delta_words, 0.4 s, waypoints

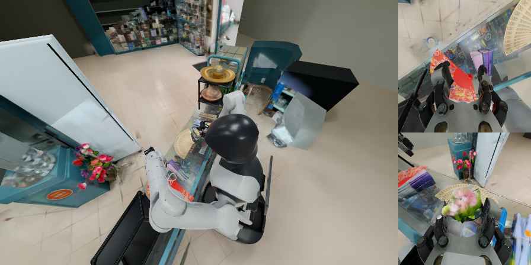R -39 885 652, -96 28 -6, -6 -1 100, 83. L -309 883 359, -20 94 28, 81 -1 58, 60. Camera 1041, -1 80 60, 100 1 0

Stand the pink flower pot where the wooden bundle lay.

R right 31 down 37 near 91 ccw 20 tipright 1 close 41 L right 0 tipaway 0 open 1
